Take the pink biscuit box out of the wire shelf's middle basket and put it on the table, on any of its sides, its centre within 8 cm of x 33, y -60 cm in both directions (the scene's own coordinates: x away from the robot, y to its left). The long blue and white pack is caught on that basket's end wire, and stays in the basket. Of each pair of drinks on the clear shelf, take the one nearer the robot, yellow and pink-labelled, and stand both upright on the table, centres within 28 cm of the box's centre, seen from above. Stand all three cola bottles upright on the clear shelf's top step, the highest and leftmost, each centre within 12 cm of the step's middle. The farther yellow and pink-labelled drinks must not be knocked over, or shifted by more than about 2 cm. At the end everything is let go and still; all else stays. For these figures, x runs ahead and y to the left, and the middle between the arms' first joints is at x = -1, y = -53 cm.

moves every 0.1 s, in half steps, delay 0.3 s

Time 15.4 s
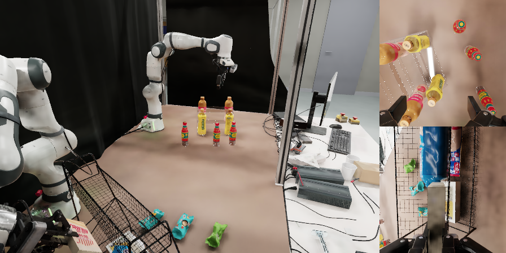C524 R417644373550573547448569449018e354541445 L554606662492599509464506407087e452543706

R501504496
R501504496
R501504496
R499504497
R501504498
R501504498
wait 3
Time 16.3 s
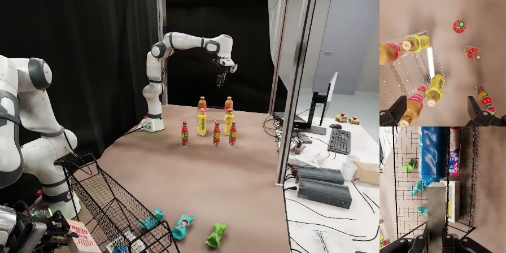C524 R417645373550573547448569449018e354541445 L554606662492599509464506407087e452543706

R487478487499498502490
R475454476497498505490
R458410466492500509490
R447372464489502509490
R449338479485502511490
R455316495485502511490
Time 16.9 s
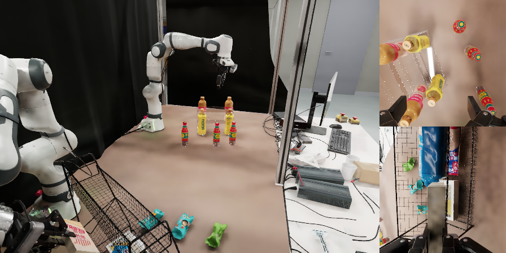C524 R414642371548574547447567448018e354541445 L554606662492599509464506407087e452543706

R462308513481504514490
R470310523480504515490
R474316531479504517490
R476322535479502517490
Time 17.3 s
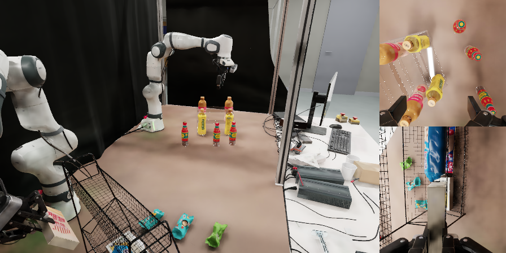C524 R406621366541581543442559443018e346540450 L554606662492599509464506407087e452543706

R487334554479502517490
R497344571481502516490
R516374603484500513490
R529400627486498510490
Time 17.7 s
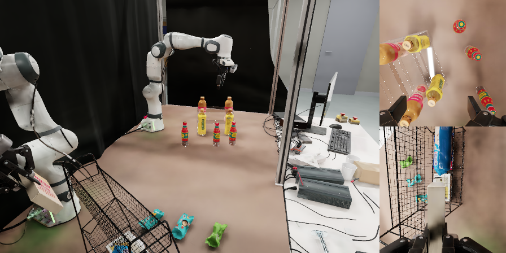C524 R402593371533588533437547438018e336541458 L554606662492599509464506407087e452543706

R543438646488496506490
R549466658489494505490
R553500663491494503490
R553522667491494503490
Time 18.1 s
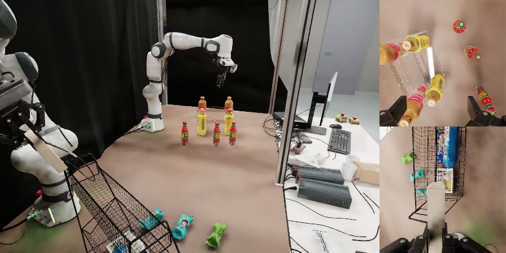C524 R405572386526593527435537434018e331542465 L554606662492599509464506407087e452543706

R555544667492494502490
R559556664490496500490
R565570659491496496490
R568578659492496494490
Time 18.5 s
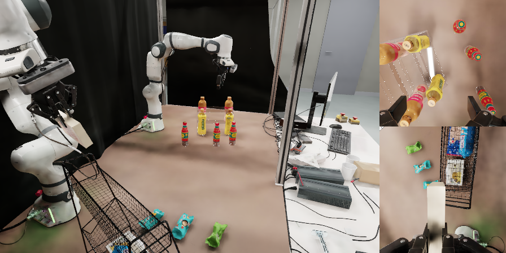C524 R413569410519595523436530430018e324545474 L554606662492599509464506407087e452543706

R569590654495496494490
R567598650495496494490
R565606646495496494490
R562610642495496494490
